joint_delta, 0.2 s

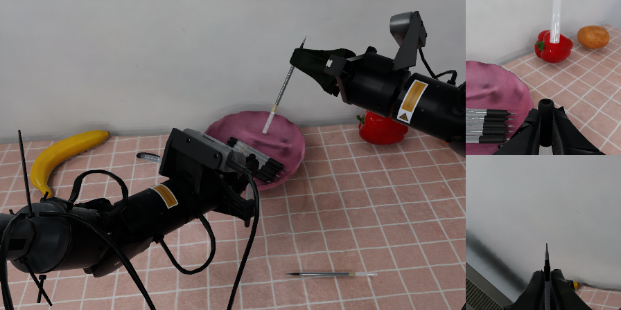R joints 14 105 -63 -48 -51 77, 463 -53 280, 65 76 1, 58 -49 -65, 4. L joints -24 105 -45 32 -45 -27, 393 27 158, 65 -71 -27, -70 -70 13, 8. Camera 22 23 557, 70 4 -71, -1 -100 -7

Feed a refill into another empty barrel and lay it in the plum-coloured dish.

R505492514526478475496 L505507472519458516492
